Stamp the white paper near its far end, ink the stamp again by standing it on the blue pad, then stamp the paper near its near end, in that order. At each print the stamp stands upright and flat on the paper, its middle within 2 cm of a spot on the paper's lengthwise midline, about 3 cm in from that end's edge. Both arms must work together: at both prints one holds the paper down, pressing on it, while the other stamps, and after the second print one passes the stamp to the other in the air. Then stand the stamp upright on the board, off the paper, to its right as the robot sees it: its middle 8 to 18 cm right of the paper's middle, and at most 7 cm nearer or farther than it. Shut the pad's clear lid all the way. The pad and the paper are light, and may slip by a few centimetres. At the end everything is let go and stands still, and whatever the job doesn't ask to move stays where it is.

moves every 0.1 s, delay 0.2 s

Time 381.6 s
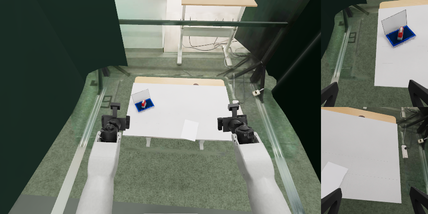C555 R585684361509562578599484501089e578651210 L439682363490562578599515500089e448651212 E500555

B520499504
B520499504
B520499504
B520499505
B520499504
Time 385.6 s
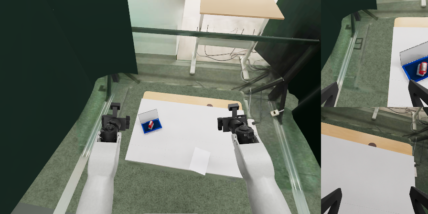C555 R586684366509562578599484502089e579652215 L439683368490562578599515500089e449652217 E500555

B520500505
B520500504
B519500504
B519500504
B519500504
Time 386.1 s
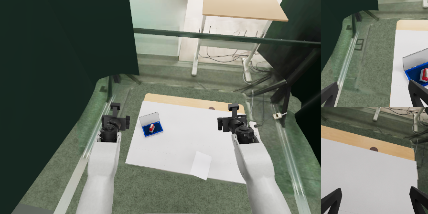C555 R588682362509562578599484501089e580649212 L441680365491562578599515500089e450649214 E500555

B520500505
B520500505
B520500505
B520499504
B520499504
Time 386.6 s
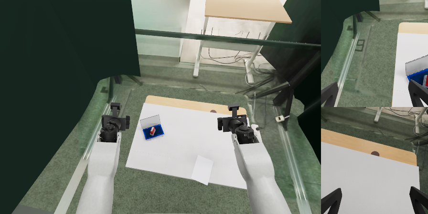C555 R587688365509562578599484502089e580656214 L440687367490562578599515500089e450656217 E500555

B520499504
B520500504
B520500505
B519500505
B519500504
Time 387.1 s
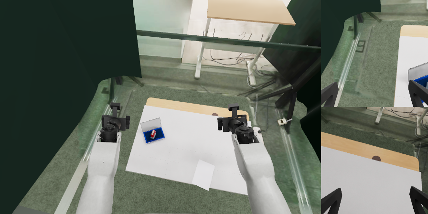C555 R585681359508562578599484503089e579649208 L438680360490562578599515501089e449649209 E500555

B519500504
B520500504
B520500504
B520500505
B520500505
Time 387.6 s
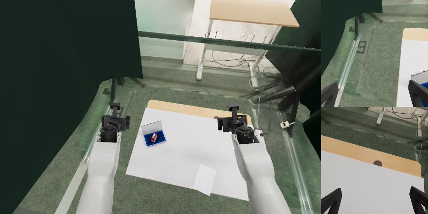C556 R587686360509562578599484502089e580653209 L440684362490562578599515501089e450653211 E500555

B520500505
B520500504
B520500504
B520500504
B520499504
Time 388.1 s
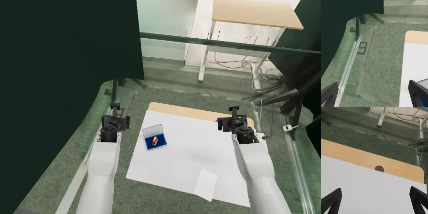C554 R585681361510562578599484501089e576649210 L438680364491562578599515499089e446649213 E500555

B519499505
B514500503
B510500502
B505501501
hold
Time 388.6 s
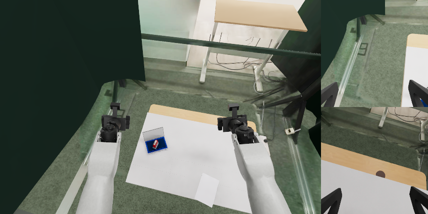C555 R589687358509562578599484502089e582654207 L443685360490562578599515500089e452654209 E500555

hold
hold
R499505493500498500500 L504503497500501500500
R497510486500495501500 L508507494500502499500
R496519475500492501486 L513513490500504498494
R496524468499491501486 L516518486499505498494
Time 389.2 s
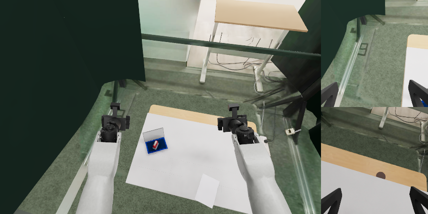C555 R587683360506562578599484505089e583649207 L442681362491562578599515500089e451650211 E500555

R497524468499491501493 L515518486499504499500
R497523468499491502491 L515518486499504499494
R496522469500491502491 L517519485500505498494
R496522468500491501494 L518521484499506498500
R497517477499494501500 L510515488499503499500
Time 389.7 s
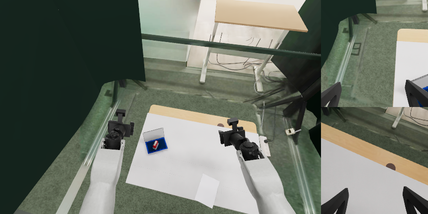C555 R585694344490561579597487522065e592647195 L451690356500562578599511491077e451650205 E500555

R497517477499494501489 L511514489499503499494
R496517476500492501489 L515516488500504498494
R495522469499490502495 L520519486500506498500
R499518476498494501500 L512516488499504499500
R499518477499494500490 L510516488498503499494
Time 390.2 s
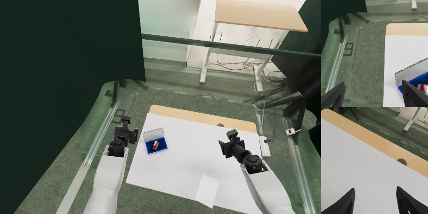C555 R582702334479561577593489534054e598644187 L458696351507562578598509484072e450649201 E500555

R495518475500492501490 L513516488499504498494
R493521469499490502494 L518518486500505498500
R499518476498494501500 L513514488499503499500
R500518477498494500490 L512516487498503499494
R496518475499492501490 L515516487499505498494
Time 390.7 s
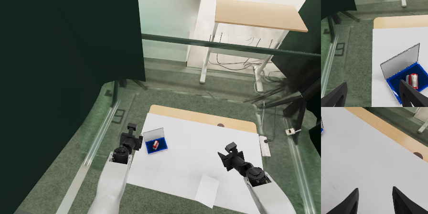C555 R581712321468562572588491547042e604640181 L464705344513564576597506478064e449649197 E500555

R494521469499490502495 L519518486500506498500
R500517477499494501500 L511514489499503499500
R500518476499494500490 L510516488499503499494
R496519473499492501490 L515516488499504499494
R493522469499490502494 L519519486499505498500
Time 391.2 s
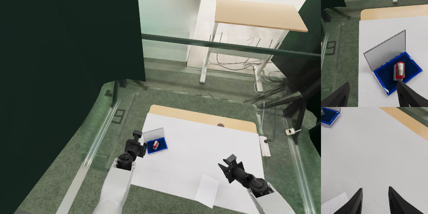C555 R579719311459561568582493556030e608637177 L470711340520564575596504472057e449648195 E500555

R500517478498494500500 L512514489499504499500
R500517477498494500490 L510516491499503499495
R496517475499492501490 L513519493499504499495
R495521470499490501494 L518524492499505499500
R499516478499494500500 L512515496
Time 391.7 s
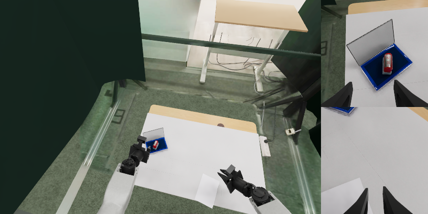C555 R575728299447560560572496569013e612635175 L478721334527564571593500464049e449648194 E500555

R499513481499495500493 L507511503
R497513481499494501493 L506510507
R497514481499493501500 L508511508500501499500
R500513484499495500500 L510509505
R499508489500496500500 L508508504
